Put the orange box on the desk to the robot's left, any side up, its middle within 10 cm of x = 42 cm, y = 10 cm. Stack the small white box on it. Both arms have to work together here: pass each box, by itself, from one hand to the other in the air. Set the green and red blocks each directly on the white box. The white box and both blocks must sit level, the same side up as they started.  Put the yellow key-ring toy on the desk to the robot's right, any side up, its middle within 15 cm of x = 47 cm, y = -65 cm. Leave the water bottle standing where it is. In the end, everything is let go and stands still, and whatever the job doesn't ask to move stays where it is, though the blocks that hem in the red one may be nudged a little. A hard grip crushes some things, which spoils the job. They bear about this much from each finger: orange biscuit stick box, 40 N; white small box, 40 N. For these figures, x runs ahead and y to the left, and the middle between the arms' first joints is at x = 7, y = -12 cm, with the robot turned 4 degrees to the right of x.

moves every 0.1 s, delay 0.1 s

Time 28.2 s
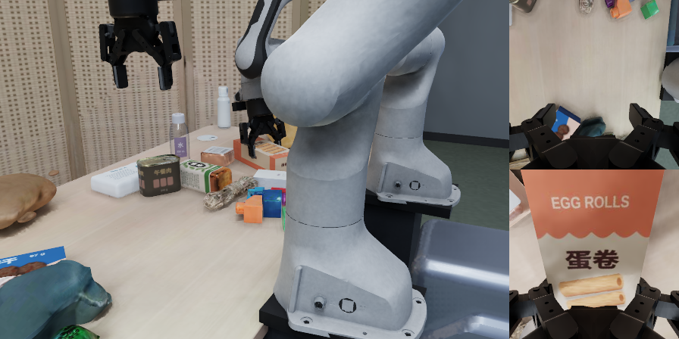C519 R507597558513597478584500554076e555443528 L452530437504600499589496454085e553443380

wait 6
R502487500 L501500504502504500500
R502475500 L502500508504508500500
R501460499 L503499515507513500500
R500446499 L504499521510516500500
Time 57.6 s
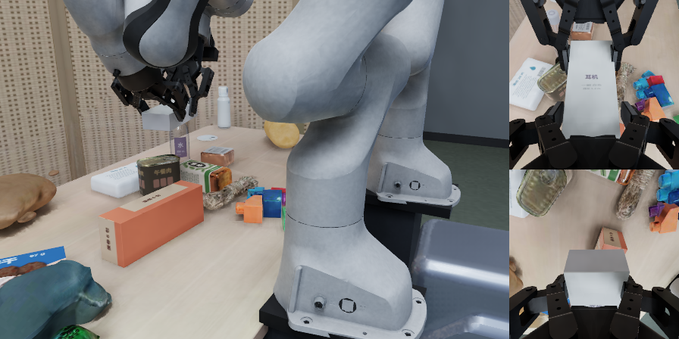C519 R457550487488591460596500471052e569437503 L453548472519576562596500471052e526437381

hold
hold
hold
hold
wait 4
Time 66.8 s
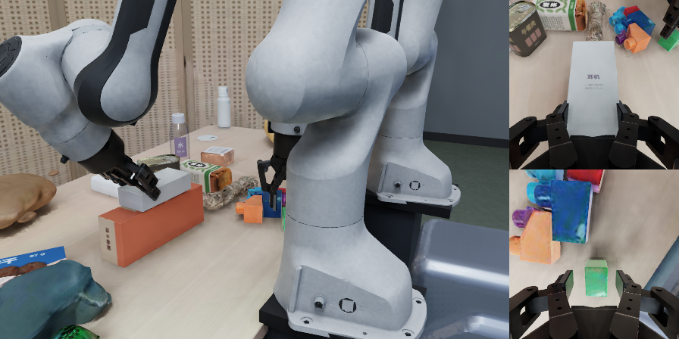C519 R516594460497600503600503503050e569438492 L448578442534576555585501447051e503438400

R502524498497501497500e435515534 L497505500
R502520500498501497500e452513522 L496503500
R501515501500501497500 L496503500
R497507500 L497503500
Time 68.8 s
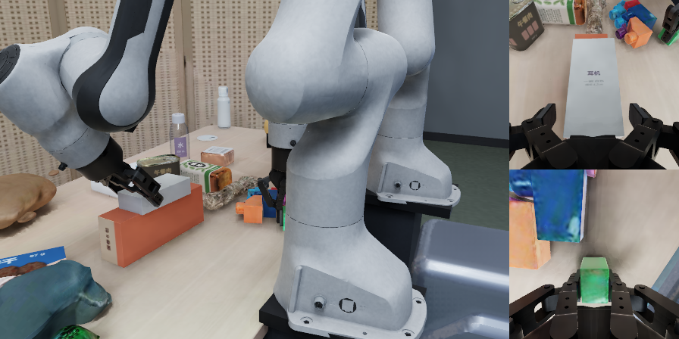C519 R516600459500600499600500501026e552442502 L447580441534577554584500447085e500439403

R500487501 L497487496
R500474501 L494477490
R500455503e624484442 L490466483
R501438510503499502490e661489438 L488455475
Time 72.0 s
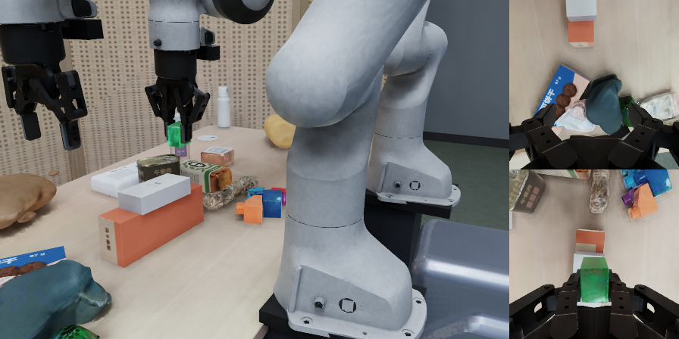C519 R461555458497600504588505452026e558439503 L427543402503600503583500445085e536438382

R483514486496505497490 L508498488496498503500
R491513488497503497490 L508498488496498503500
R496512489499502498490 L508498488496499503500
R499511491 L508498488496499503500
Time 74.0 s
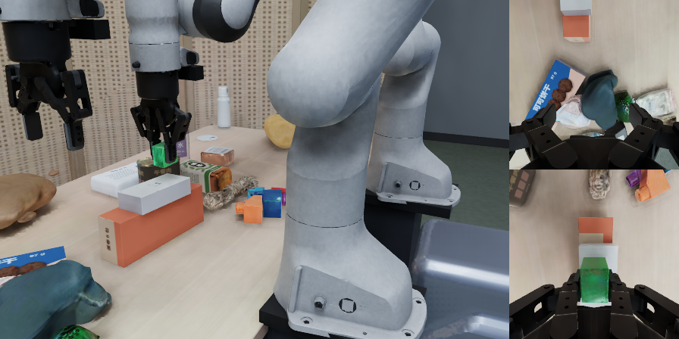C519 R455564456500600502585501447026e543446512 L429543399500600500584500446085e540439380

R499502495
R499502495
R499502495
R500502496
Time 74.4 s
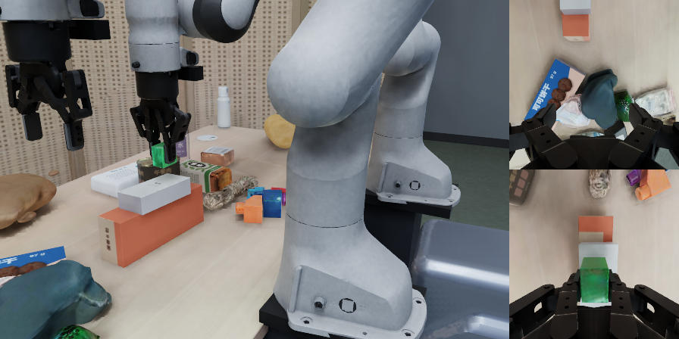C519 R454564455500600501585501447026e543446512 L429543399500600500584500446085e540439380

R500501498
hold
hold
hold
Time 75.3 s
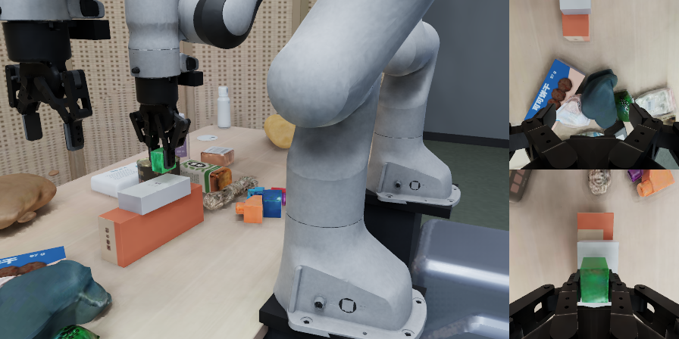C519 R454567454499600501585501447026e541447513 L429543399500600500584500446085e540439380

R501516498
R501510499
R500505500
hold
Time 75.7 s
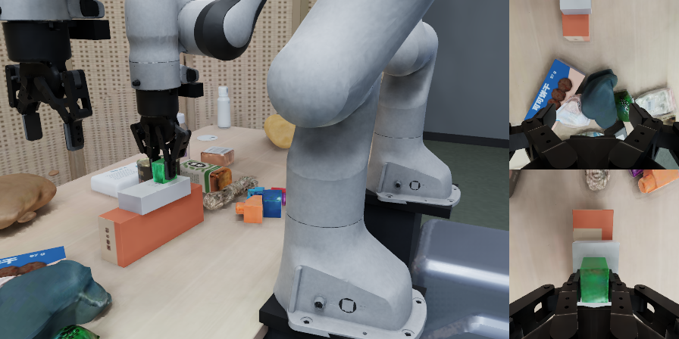C519 R454572454500600500585500447026e538449513 L429543399500600500584500446085e540439380

hold
hold
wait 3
R501499500500500500526
R501499500500500500526
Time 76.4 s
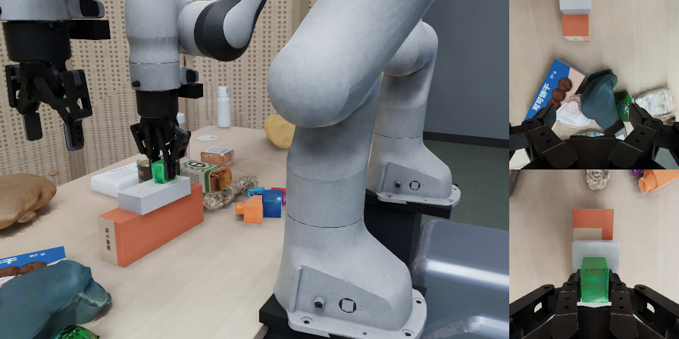C519 R454572454500600500585500447026e537450514 L429543399500600500584500446085e540439380

R501499500500500500526
R501499501500500500519
R501499501500500500508
hold
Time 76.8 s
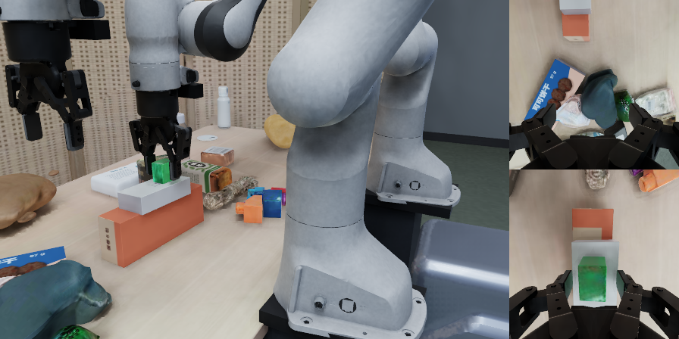C519 R454572453500600500585500447051e537450513 L429543399500600500584500446085e540439380

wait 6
R501488501
R501476501
R501462501
R502450502
R503455503
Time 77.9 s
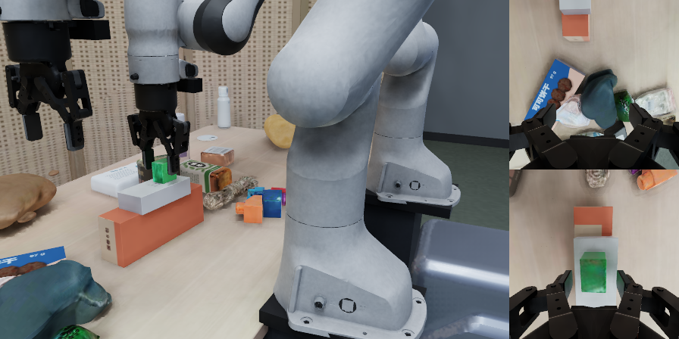C519 R454568453499600499584500446052e540448513 L429543399500600500584500446085e540439380

R505453506 L503500507
R508453506 L506500515
R509450507 L509500522
R508461506 L508500521
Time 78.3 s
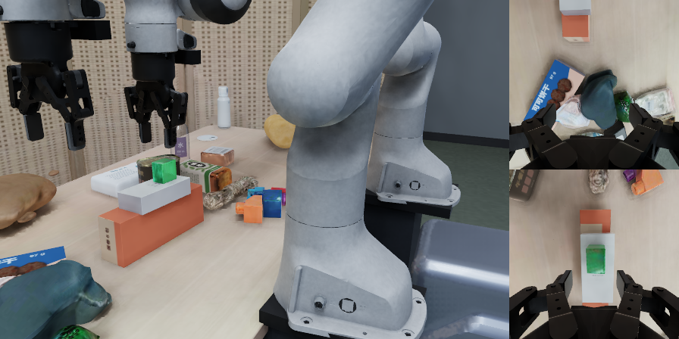C519 R453555453499600499584501446052e548443509 L430543400501600499584499446085e540439381

R512469517501498499533 L513500530
R518476527500498498533 L517500538
R524479538501498498532 L521500547
R521486534502499499520 L519499540504500501500
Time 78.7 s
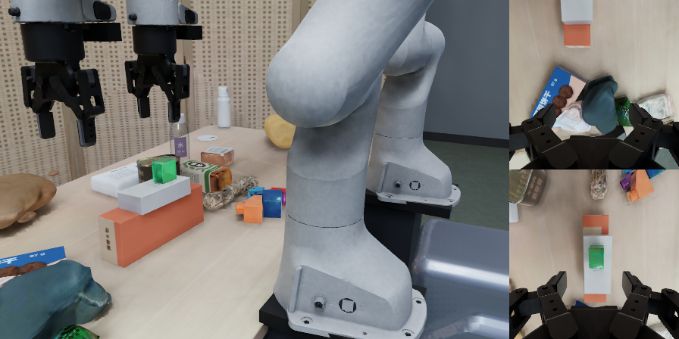C519 R454545457499600497584499446070e557440504 L432544406501600496584497446085e540439381

R524491537504499500509 L521497543505500501500
R527494538503499499500 L523496544506499501500
R529496542 L526495550506499501500
R524496536 L523495542506499501500
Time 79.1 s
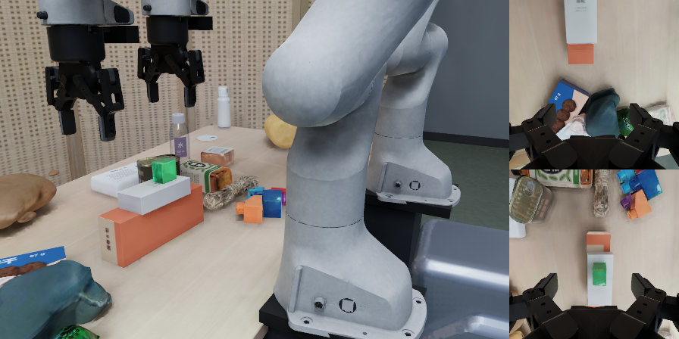C519 R460542469500600499584500446084e570438494 L436545419501600495584496446085e540438382

R524496535 L525495543506499501500
R526496533 L526495544506499501500
R528495536 L528495548506498501500
R524496528 L525495539506498501500
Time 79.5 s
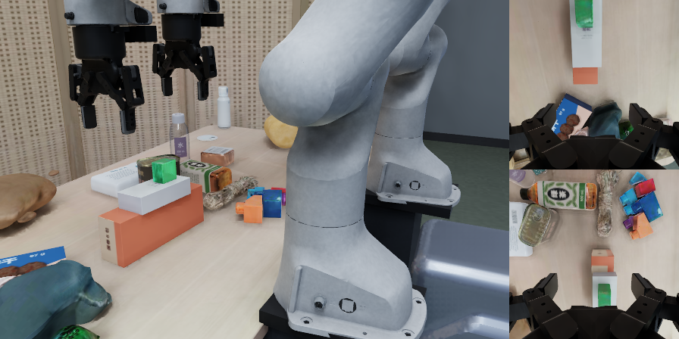C519 R465541481500600500584500446084e577438488 L441545430501600495584496446085e540438383

R525495529 L527496540506498501461
R526495530 L528497541506497501461
R528495534 L531497545506496501464
R524496526 L526497537506496501480
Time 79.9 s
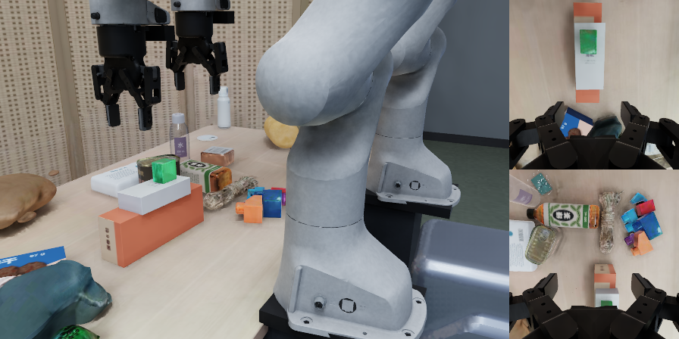C519 R470539492500600501584501446084e583438485 L447545440501600495585496448051e540438383

R525496527 L527497538506495501495
R526496528 L528498539506494501500
R528495532 L532499543506493501500
R524496524 L527499535506494500500
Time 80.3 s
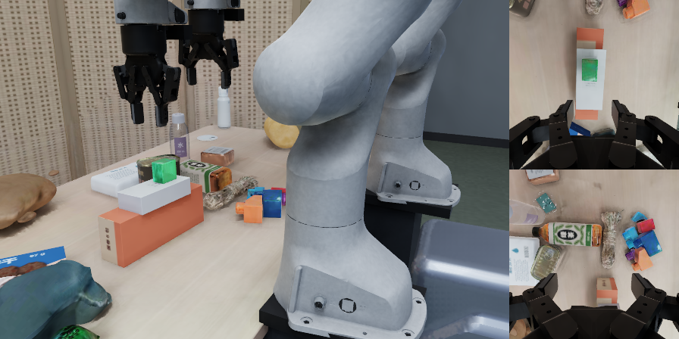C519 R475538503500600502584501446084e587439483 L453545450500600495588497452046e540438384

R524495525 L528501536506493500500
R524495526 L529502536506492500500
R526495531 L532503541505491500500
R522496524 L528503534505493500500
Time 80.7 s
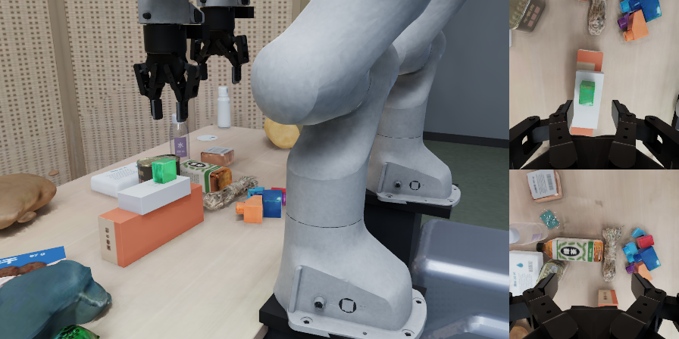C519 R480537513500600501584501446084e591439482 L460546460499600496591499458046e541438384

R523496527 L529504535505492499500
R524496530 L530505536505491499500
R526495537 L533507540505490498500
R523496530 L528506534504492498500
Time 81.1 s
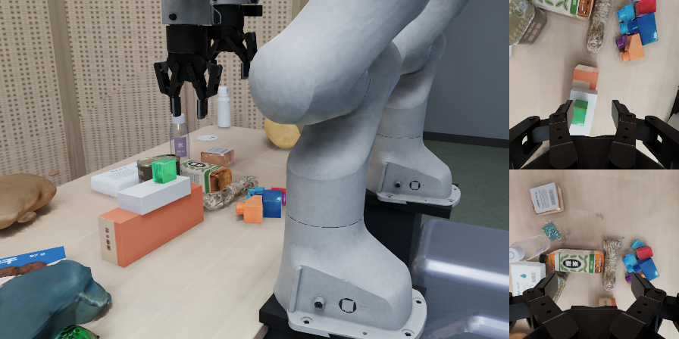C519 R485536522499600500584500446084e593440482 L468546468498600497594500465046e541438385

R524496533 L530508534504493498500
R525496535 L532509534504493498500
R527495540502498498500 L536510538504492498500
R523496532 L530508532504494497500
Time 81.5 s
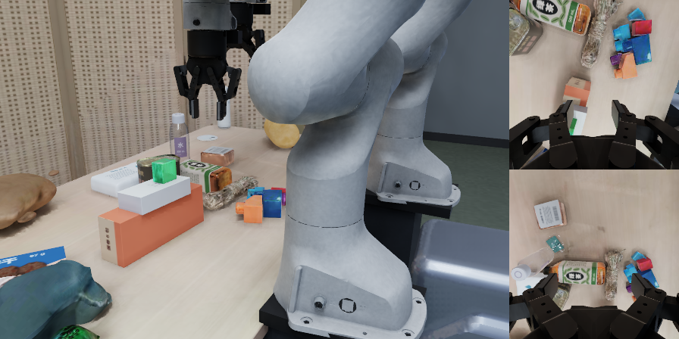C519 R489535531499600499584501445084e594440481 L476549474498600496596501471046e541438387

R524496533e506501499 L532510531504495497500
R525496534501497498500e505501500 L534512530504495497500
R527495538500497498500 L539515532504495497500
R523496530 L533512527504496497500
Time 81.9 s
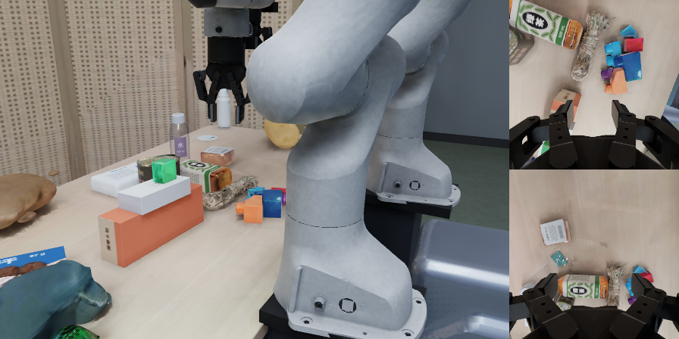C519 R495534543499600500584501445084e595440482 L486553481498600497597501476046e540437390

R523496530 L535515525504497497500
R523496531500498498500 L536517524504498497500
R524496535500498498500 L540520524504498497500
R520497528500498498500 L533517519503498497500
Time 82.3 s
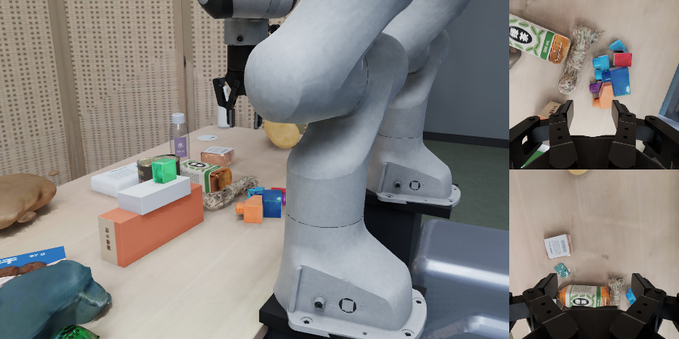C519 R499533552498600500584502445084e595440483 L494557486498600497597502477046e538437392

R517497524500497498500 L534521518503498497500
R514498519500497498500 L535523517503498497500
R512498518500497497500 L539527519503498497500
R509498514499497497500 L536535516503498497500
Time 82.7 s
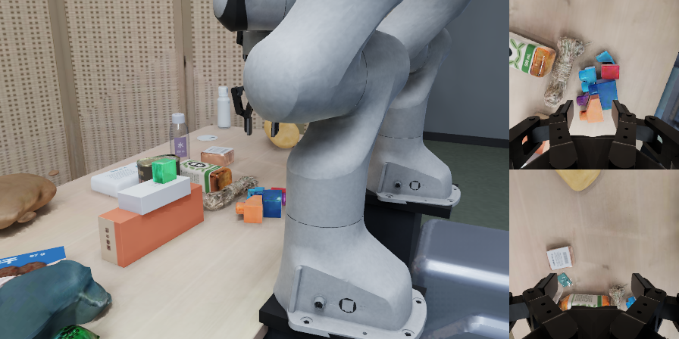C519 R504532559498600501583502445084e594439484 L503563490497600497597502477046e536437397

R506499510499497498500 L531542514503498497500
R504499506499497498500 L521540510503498497500
R502499503499497498500 L511540506502499498500
R502499503499497497500 L503536504
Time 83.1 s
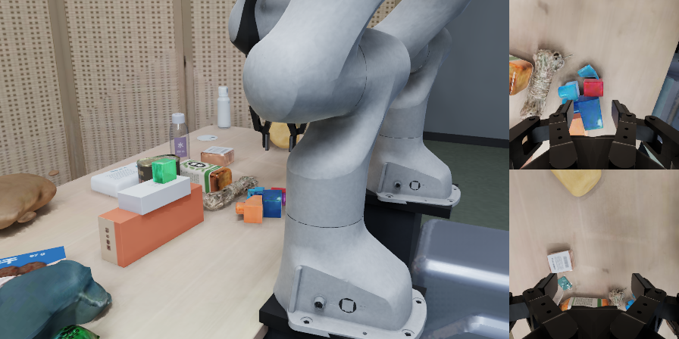C519 R505532561498600501584502445084e594439484 L513573494499600499597500477046e531436405

R502499503499498497500 L498531503
R502499503499498497500 L497527503
R502499502499498498500 L496519502
R502499502499498498500 L497515502
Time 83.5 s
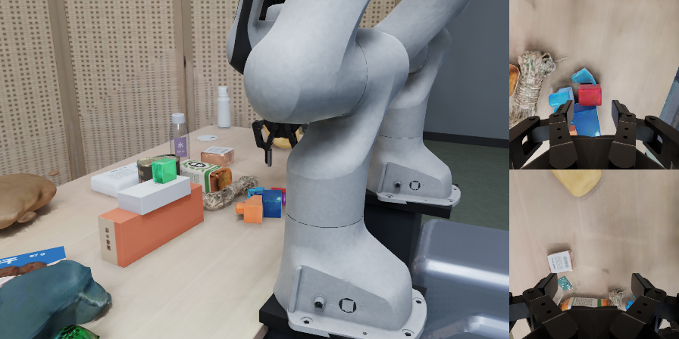C519 R505532561498600501584502445084e594439484 L514582494500600498597500477046e524437414

R502499502499498498500 L497512502
R502499502499498498500 L497510503
R502499502499498498500 L497510503
R502499502499498498500 L497511502
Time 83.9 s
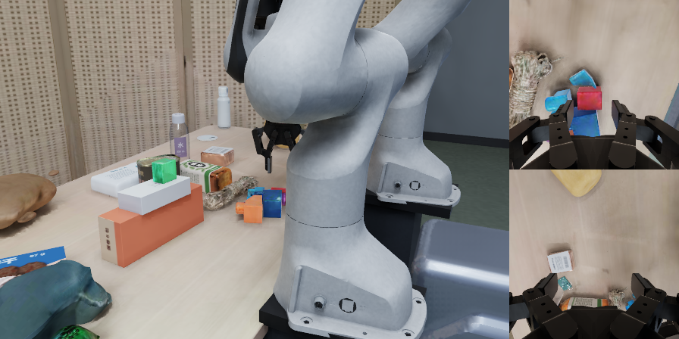C519 R505532561498600501584502445084e594439484 L514586494500600498597500477046e521438417

R501500503499498498500 L496511502
R500500502 L496510502
R499501501 L495507502
R498502500 L495505502
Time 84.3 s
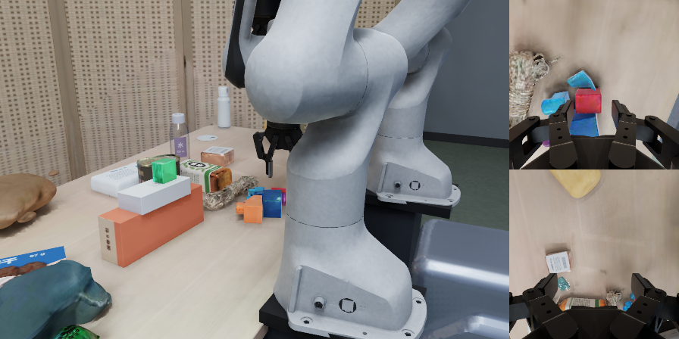C519 R506531562499600500585501447084e594439484 L514589494500600498597500477046e518439420

R498502500 L494502503
R499502500 L494501503
L494500503
L494500503
L494500503
L494500503
L494500503
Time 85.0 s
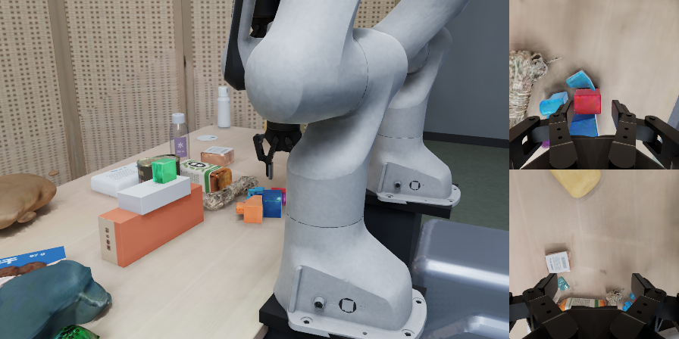C519 R506531562499600500585500447084e593439484 L514589494500600498597500477046e517439420

L495501502
L497501501
hold
hold
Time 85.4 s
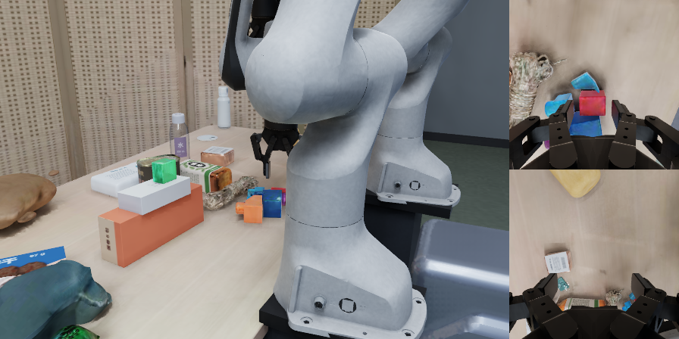C519 R506532562500600500585500447084e593439485 L513589495500600500598500478046e517439420

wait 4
L501506499
L501512499500499500500
L501515499
L502517499
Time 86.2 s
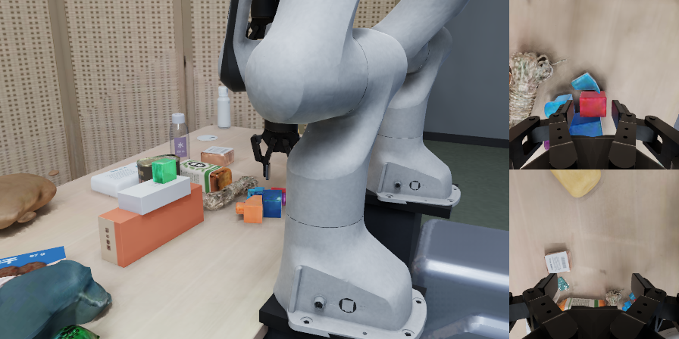C519 R506532562500600500585500447084e593439485 L513590495499600500598501478046e516440422

L503516500
L504513501
L505509503
L505505504
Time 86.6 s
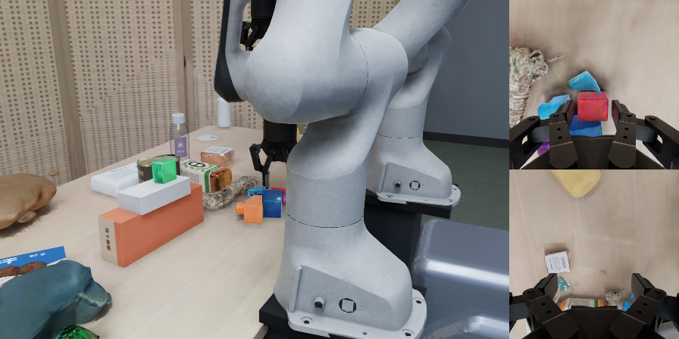C519 R506532562500600500585500447084e593439485 L513595493500600500598500479046e511442426

L504502505
L504501506
L503501506
L503502506
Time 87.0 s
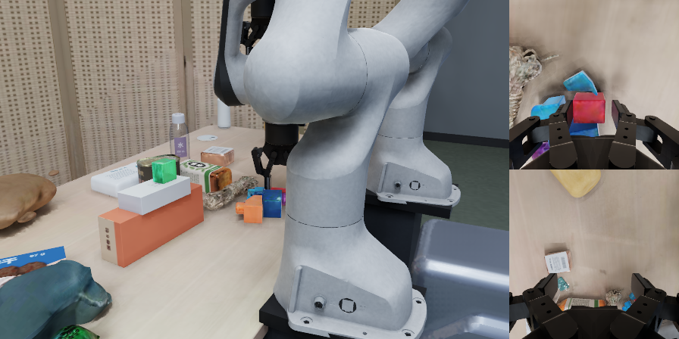C519 R506532562500600500585500447084e593439485 L514597493500600500598500479046e510443427

L503505506
L502507506
L502505506
L501503507
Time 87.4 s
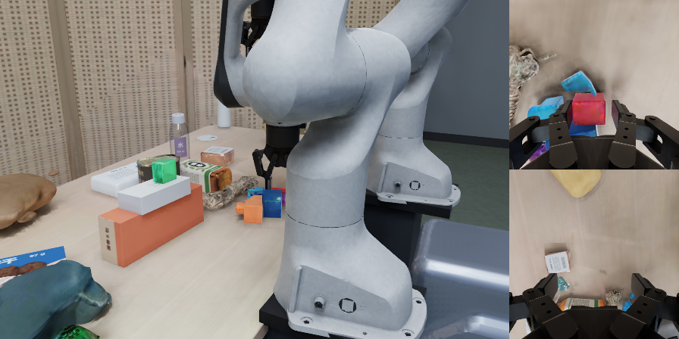C519 R506532562500600500585500447084e593439485 L514599492500600500598500479046e510443428

L501501508
L500499508
L500498508
L501498508
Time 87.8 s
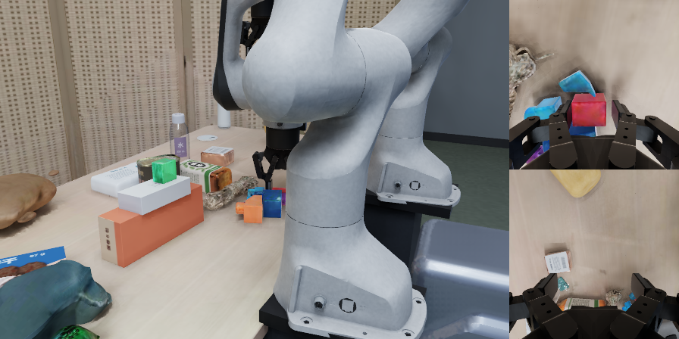C519 R506532562500600500585500447084e593439485 L514599492501600500598499479046e509444429

L501498508500500500460
L501498508500500500460
L500498508500500500460
L501499507500500500465
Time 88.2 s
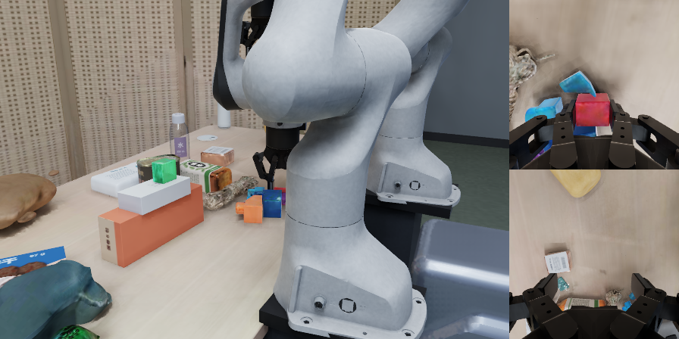C519 R506532562500600500585500447084e593439485 L514599492500600500598500479036e509444429

L501499507500500500465
L501499507500500500465
L501499507
L501498507
L501499506
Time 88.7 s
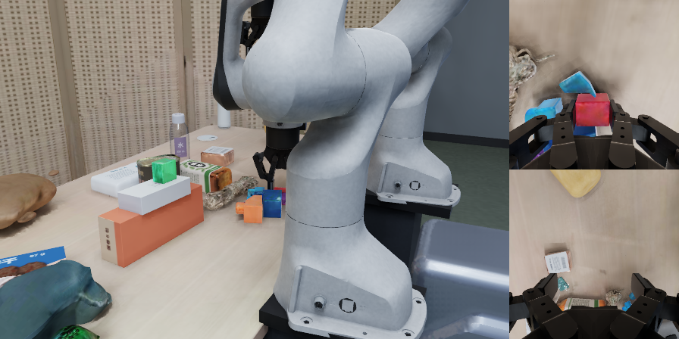C519 R506532562500600500585500447084e593439485 L514599493501600500598500479036e509444429

L500499505
L500488503
L500477502
L500461501
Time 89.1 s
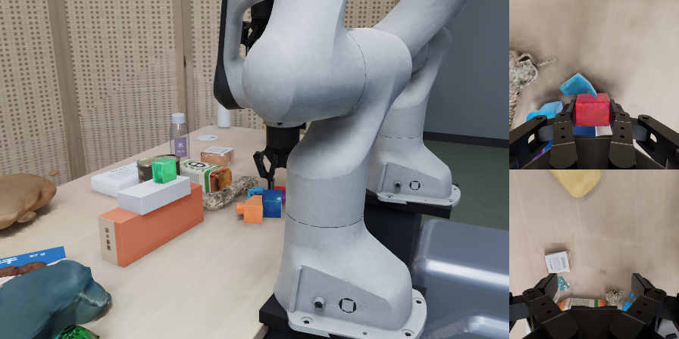C519 R506532562500600500585500447084e593439485 L515599494501600501598499479036e510443429

L496447498
L491429495499501504490
L489417492500501505490
L482412487500501506490
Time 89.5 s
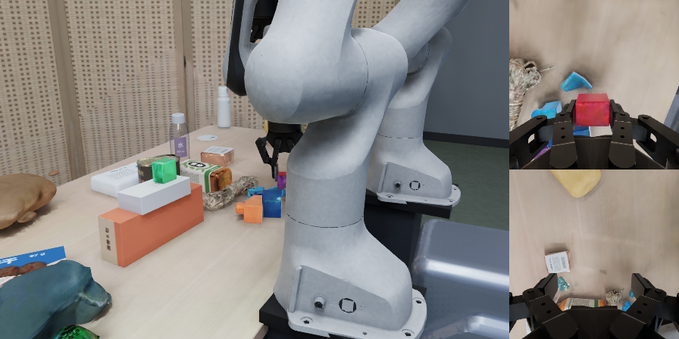C519 R506532562500600500585500447084e593439485 L516585497505600499598495480036e519439418

L485432486501501505490
L483435482501501504490
L478452477
L471463473
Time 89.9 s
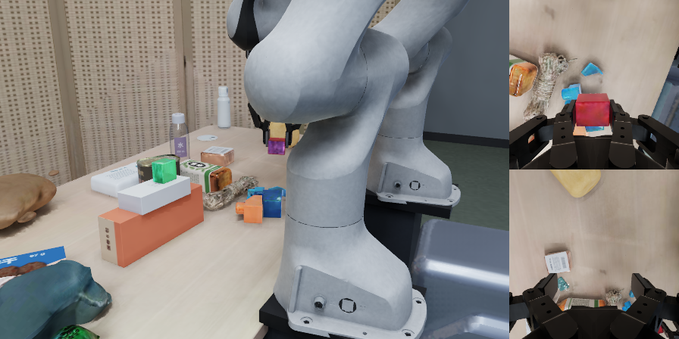C519 R506532562500600500585500447084e593439485 L509566495499600499598501480036e533436402

L466470471
L477481475
L476485473
L474486471
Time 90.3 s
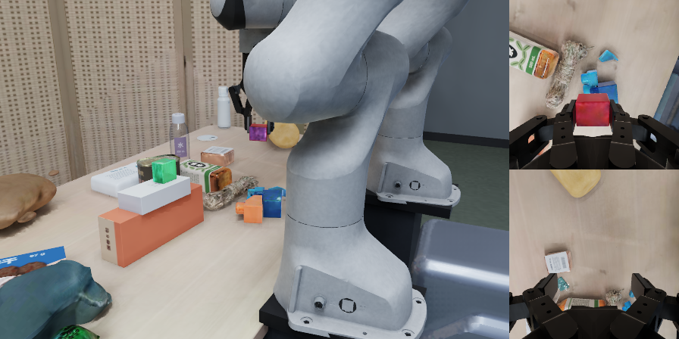C519 R506532562500600500585500447084e593439485 L500560491499600499598500480036e536437396

L468484468
L474485472
L472484471
L471483469
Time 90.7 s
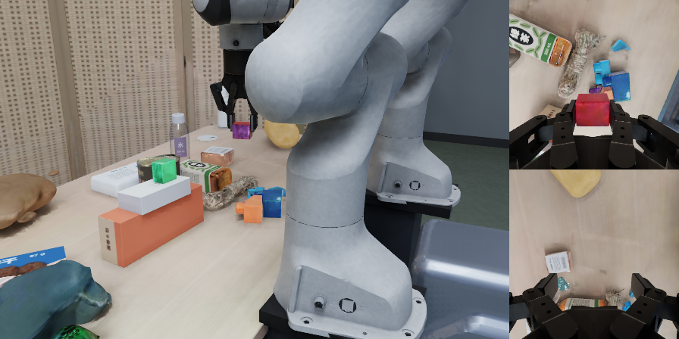C519 R506532562500600500585500447084e593439485 L491558486501600500598499481036e537437394

L466482466
L473485470
L472485468500503502490
L472485467499505502490
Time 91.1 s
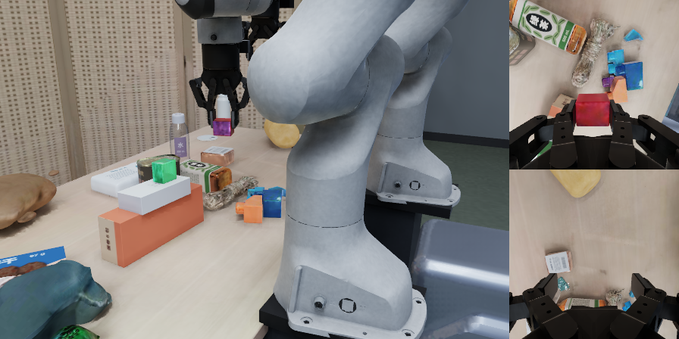C519 R506532562500600500585500447084e593439485 L481555481502600500598498481036e537437392

L468484463499506502490
L476486468499505501490
L476487466500506501490
L476487464500508501490
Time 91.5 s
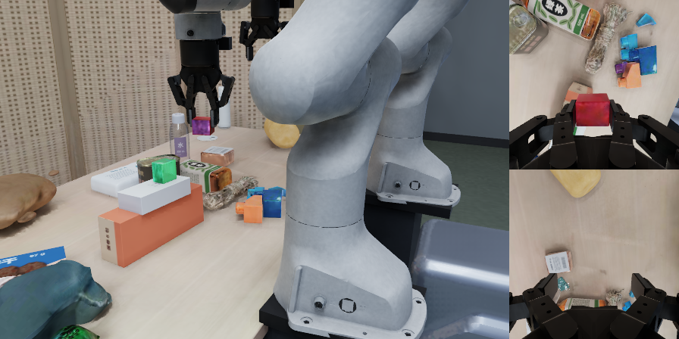C519 R506532562500600500585500447084e593439485 L470552474502600500598499478036e537437391

L473487460500510501490
L481488466499508501490
L483490463499510501490
L484491460499513501490
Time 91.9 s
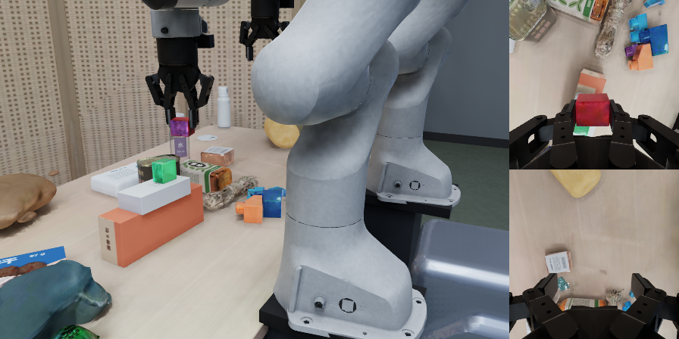C519 R506532562500600500585500447084e593439485 L461551466502600500596499471035e537437390

L481491456500515501490
L487492462500512501490
L488495460500512501490
L489499459500514501490
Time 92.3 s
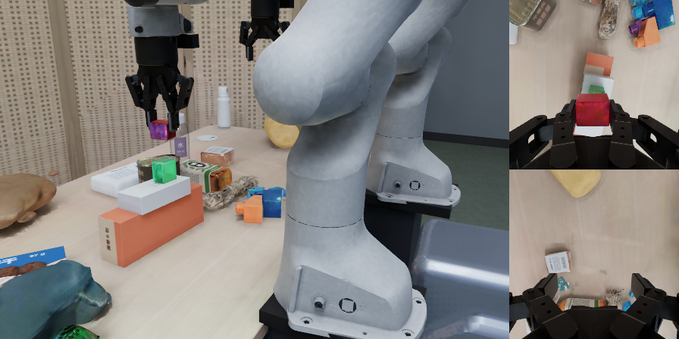C519 R506532562500600500585500447084e593439485 L453550457501600500592499461035e536437388

L488501457500515501490
L492509464501512501490
L496515474501509502490
L501519483501507502490
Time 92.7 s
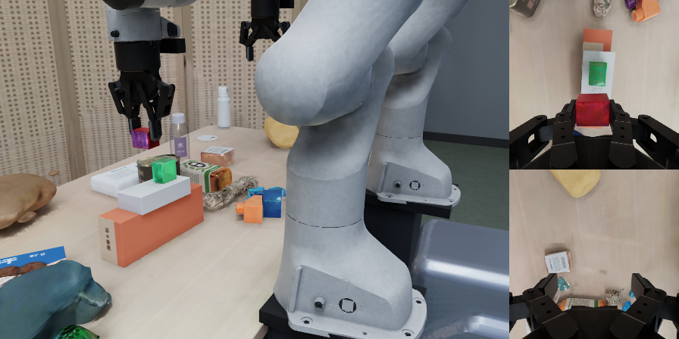C519 R506532562500600500585500447084e593439485 L448553447502600500587498451035e536437388

L503520489500506502490
L503515492500505501490
L502514494500504500490
L501512495500503500490
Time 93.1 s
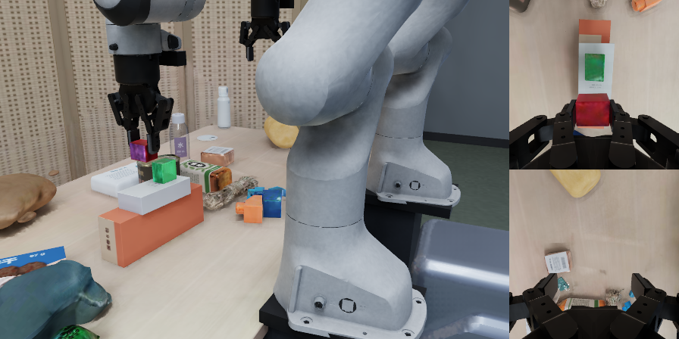C519 R506532562500600500585500447084e593439485 L448557445500600500586500449035e535437388

L501512495
L502513495
L502513495
L502513495
